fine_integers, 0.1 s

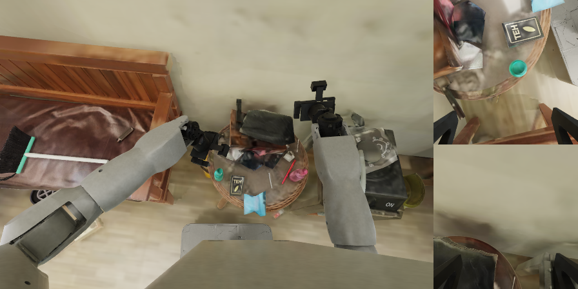R 608 -294 392, 80 -8 -60, 2 -99 16, 89. L 437 78 280, -8 -36 -93, -93 36 -6, 89. Base. Head 0 68. Camera 159 60 1092, 37 0 -93, 0 -100 0
60787,-29399,39217,26859,1359,13371,8925,43693,7836,28021,15922,-23592,3751,8929,0,0,0,0,11929

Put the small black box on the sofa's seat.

60786,-29399,39217,26859,1359,13371,9000,42686,6424,27159,14468,-24751,3091,8929,0,0,0,0,11929
